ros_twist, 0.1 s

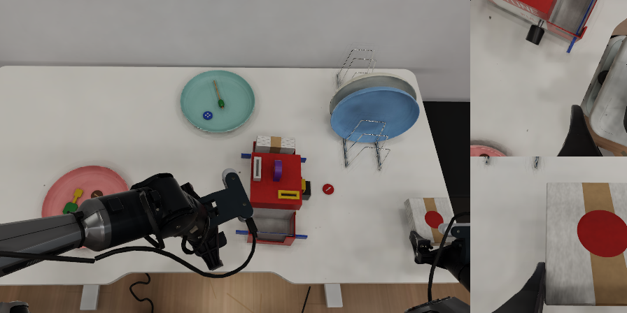R 198 -450 64, 70 2 -71, 2 -100 0, 88. L 176 27 198, 11 -22 -97, -92 -39 -2, 38. Camera -2 1 854, 44 -2 -90, -1 -100 2

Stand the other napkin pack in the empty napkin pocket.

right_twist: {linear: {x: 0.000, y: 0.000, z: 0.000}, angular: {x: 0.00, y: 0.00, z: 0.00}}
right_gripper: {position: 0.082}
left_twist: {linear: {x: 0.000, y: 0.000, z: 0.000}, angular: {x: 0.00, y: 0.00, z: 0.00}}
left_gripper: {position: 0.034}
